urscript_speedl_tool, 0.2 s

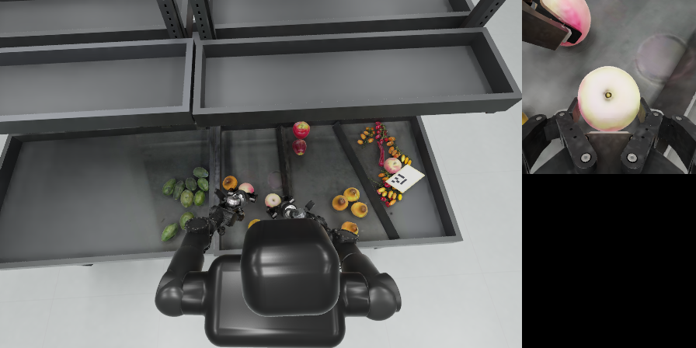R 50 1292 375, -40 78 48, 77 0 64, 75. L -96 1291 435, 15 84 53, -96 0 27, 79. Camera 1333, -1 92 38, 100 1 0

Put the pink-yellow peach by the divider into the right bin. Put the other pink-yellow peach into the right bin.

speedl(in_tool([0.048, -0.004, -0.054, 0.00, 0.00, 0.00]), a=5) # right
rq_move(155) # right
speedl(in_tool([-0.029, -0.005, -0.056, 0.00, 0.00, 0.00]), a=5) # left
rq_move(141) # left
